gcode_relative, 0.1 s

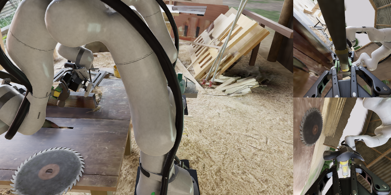R 455 2 336, 1 100 4, -49 -3 87, 39. L 483 14 352, -15 -98 -13, -50 -4 86, 41. Camera -6 819 823, 6 -86 -51, -100 -8 0

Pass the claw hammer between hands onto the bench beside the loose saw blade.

T1 G91 G1 X0.0 Y0.0 Z0.0 A0.0 B0.0 C0.0 S0.0
T2 G91 G1 X0.0 Y0.0 Z0.0 A0.0 B0.0 C0.0 S0.1
